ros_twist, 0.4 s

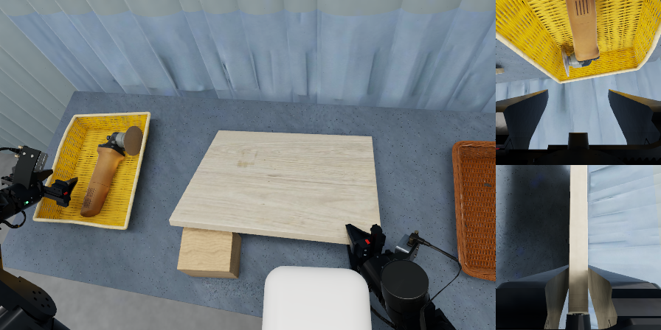R 332 -86 176, 82 40 -42, 47 -3 88, 17. L 449 568 197, 70 -13 -70, 26 96 9, 70. Camera 139 -18 881, 43 18 -88, 6 -98 -17

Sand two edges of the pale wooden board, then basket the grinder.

right_twist: {linear: {x: -0.029, y: 0.003, z: -0.071}, angular: {x: 0.05, y: -0.14, z: -0.03}}
right_gripper: {position: 0.000}
left_twist: {linear: {x: -0.012, y: -0.020, z: 0.090}, angular: {x: 0.03, y: -0.15, z: -0.05}}
left_gripper: {position: 0.070}
